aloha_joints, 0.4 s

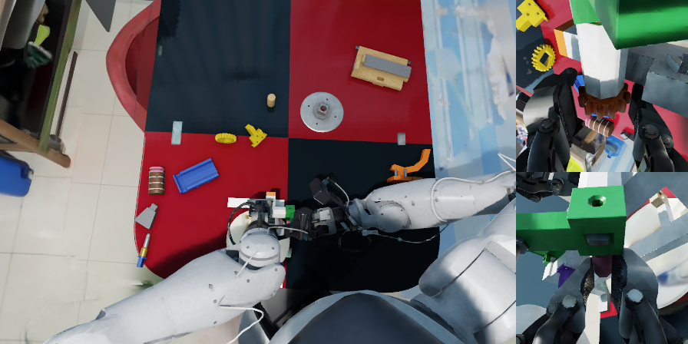R joints 82 13 -137 -117 -12 -29 -19, 240 -127 126, 48 86 -15, 49 -41 -77, 14. L joints -24 -88 33 -113 38 -1 -47, 322 -89 153, 38 -32 -87, -65 58 -50, 42. Camera 253 -33 994, 17 -14 -97, -64 -77 0
[-0.420, -1.536, 0.567, -1.965, 0.655, -0.014, -0.825, 0.35, 1.430, 0.228, -2.388, -2.039, -0.202, -0.498, -0.323, 0.11]

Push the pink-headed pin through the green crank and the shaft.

[-0.420, -1.536, 0.567, -1.965, 0.655, -0.014, -0.824, 0.00, 1.432, 0.203, -2.382, -2.052, -0.245, -0.456, -0.338, 0.00]
